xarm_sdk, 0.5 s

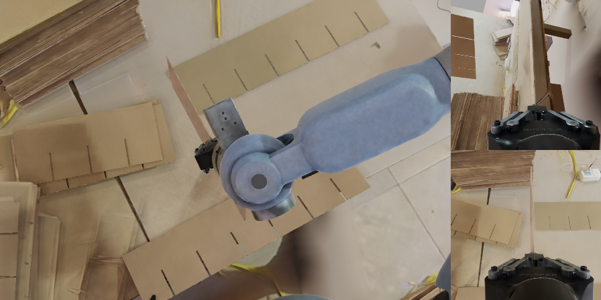R 434 -89 286, 47 -1 -88, -1 -100 0, 2. L 272 130 37, 77 -60 -23, -28 1 -96, 2. Camera 122 49 1292, 27 -14 -95, -47 -88 0
right.set_servo_cartesian([433.7, -88.7, 286.2, 179.8, -28.3, -0.4])
right.set_gripper_position(13)
left.set_servo_cartesian([272.1, 130.3, 37.1, -103.7, -9.1, -125.6])
left.set_gripper_position(14)

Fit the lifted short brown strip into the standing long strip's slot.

right.set_servo_cartesian([433.4, -88.4, 285.8, 179.8, -28.3, -0.4])
right.set_gripper_position(0)
left.set_servo_cartesian([293.3, 107.6, 79.1, -119.8, -20.7, -121.4])
left.set_gripper_position(0)
